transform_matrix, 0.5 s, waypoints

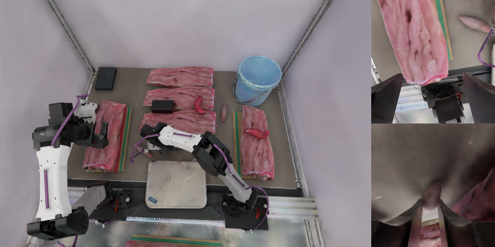R 266 0 23, 25 -21 -94, 96 14 23, 23. L 192 327 231, 49 -8 -87, -16 -99 0, 91. Camera -110 -48 968, 47 2 -88, 4 -100 0
right matrix: -0.079 0.964 0.252 0.266 0.968 0.135 -0.213 0.000 -0.240 0.227 -0.944 0.023; gripper: 0.023
left matrix: 0.860 -0.159 0.485 0.192 -0.137 -0.987 -0.079 0.327 0.492 0.001 -0.871 0.231; gripper: 0.091

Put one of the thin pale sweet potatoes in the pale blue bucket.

right matrix: 0.274 0.912 0.307 0.261 0.961 -0.253 -0.108 -0.051 -0.021 0.324 -0.946 0.125; gripper: 0.000
left matrix: 0.860 -0.158 0.484 0.192 -0.137 -0.987 -0.079 0.327 0.491 0.001 -0.871 0.231
